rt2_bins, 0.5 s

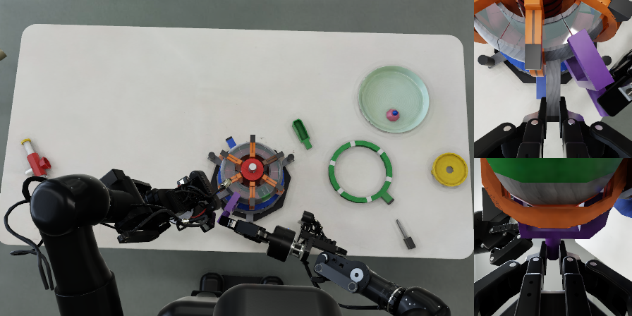R 252 63 129, 32 95 0, 0 0 -100, 17. L 294 104 134, 20 -33 -92, -85 -53 0, 15. Camera 140 29 1358, 21 1 -98, 5 -100 0

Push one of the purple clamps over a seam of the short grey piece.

0 135 124 128 128 128 128 255 128 128 128 128 128 128 255
